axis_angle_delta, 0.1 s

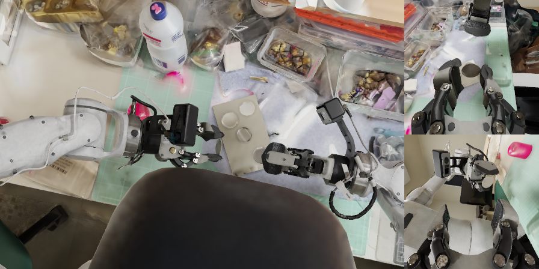R 311 -82 207, 0 100 1, 18 1 -98, 75. L 317 12 169, 13 -94 -30, -99 -13 -3, 28. Camera 150 4 1100, 19 4 -98, 20 -98 0

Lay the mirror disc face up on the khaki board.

right position: 0.0 -2.8 0.2; rotation: -0.87 0.21 -0.44 0.4; gripper: 7.5
left position: 0.1 -0.5 -0.7; rotation: 0.81 0.36 0.45 5.3; gripper: 1.2
